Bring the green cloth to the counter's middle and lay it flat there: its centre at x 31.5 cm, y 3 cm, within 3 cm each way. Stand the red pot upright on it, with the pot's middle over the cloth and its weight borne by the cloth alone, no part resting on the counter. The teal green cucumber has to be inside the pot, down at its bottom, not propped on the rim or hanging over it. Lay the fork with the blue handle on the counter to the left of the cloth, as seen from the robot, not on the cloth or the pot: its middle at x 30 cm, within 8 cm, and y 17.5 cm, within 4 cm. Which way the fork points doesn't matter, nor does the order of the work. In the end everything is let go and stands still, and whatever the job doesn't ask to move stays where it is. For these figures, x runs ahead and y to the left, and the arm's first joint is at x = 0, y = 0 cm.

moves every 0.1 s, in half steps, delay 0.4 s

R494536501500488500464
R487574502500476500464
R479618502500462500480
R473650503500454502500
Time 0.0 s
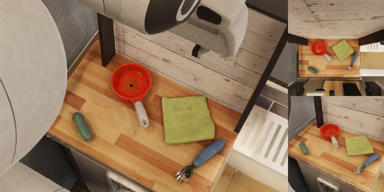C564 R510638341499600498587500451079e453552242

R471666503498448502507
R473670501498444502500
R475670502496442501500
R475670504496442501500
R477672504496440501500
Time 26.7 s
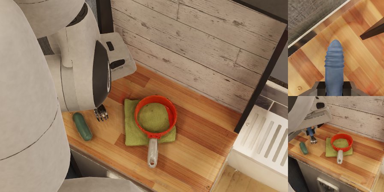C564 R472711357504600502593496537018e467560316

R500494498
R500494498
R500494498
R500494498
R498496498
R499496496
R499498496
R499498496
R501500496
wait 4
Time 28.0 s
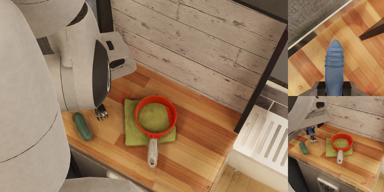C564 R472710356504600502593496537018e467560316

R500516502
R500534502
R499540504
R499546504
R499542508
R500534512
R499528514500500500514
R499522514502500500512
R498520512502500500512
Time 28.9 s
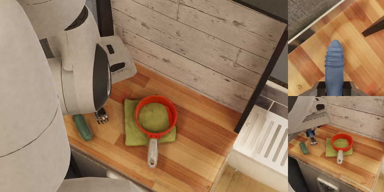C564 R472713355504600501593496537018e467561317

R498518512
R499518508
R499514506
R499510504
R500480502
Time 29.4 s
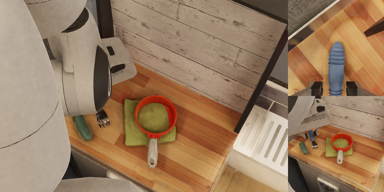C564 R472715356504600501593496537030e467563320

R500450500
R494420479494498501500
R488396455485496503500
R475404412479490506500
R467418378476486508500
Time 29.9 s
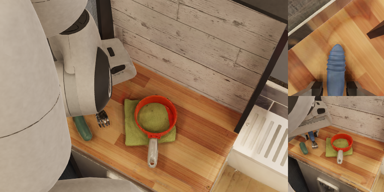C564 R472717357504600502593496537030e467564321

R472456373480486509514
R477488380482486507514
R489498417487490504508
R497498449492494501500
R503492474
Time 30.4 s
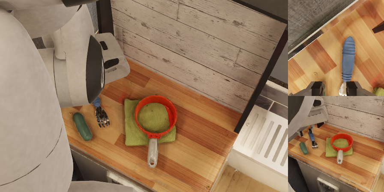C564 R468707349501600492591502541032e469556309

R503490482
R503490484
R503490484
R504490487
R504488491
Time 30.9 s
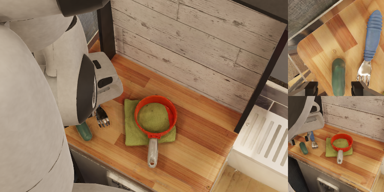C564 R465708338500599486589507545043e469554305

R503490494
R501492496
R500494498
hold
hold
hold
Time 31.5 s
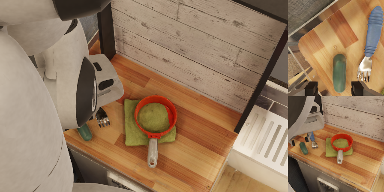C564 R466707336500599486589507546043e469553303

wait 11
R499514504
R501526506
R501536506
R501544508
R499548508
R498550510
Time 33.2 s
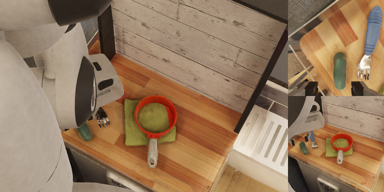C564 R466706336500599485589507545043e468553304

R496544509
R496540509
R496528509
R498518510
R498510510
